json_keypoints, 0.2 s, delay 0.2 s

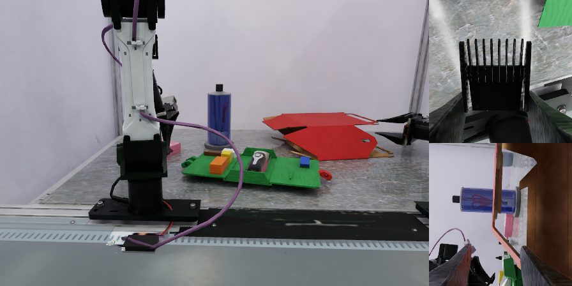R 463 -329 81, 69 73 0, 1 0 -100, 36. L 172 317 86, -1 -25 -97, -11 -96 25, 43. Camera -551 157 300, 96 4 -26, 4 -100 0
{"right": {"points": [380.9, -416.1, 80.8, 463.2, -329.0, 109.2, 463.7, -329.1, 53.4]}, "left": {"points": [172.6, 347.3, 202.6, 168.4, 287.0, 94.2, 175.4, 348.0, 78.5]}}

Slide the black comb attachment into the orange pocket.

{"right": {"points": [381.0, -416.1, 81.0, 463.3, -329.0, 109.4, 463.8, -329.1, 53.6]}, "left": {"points": [183.6, 342.9, 204.4, 177.9, 295.2, 94.0, 188.0, 311.5, 88.3]}}
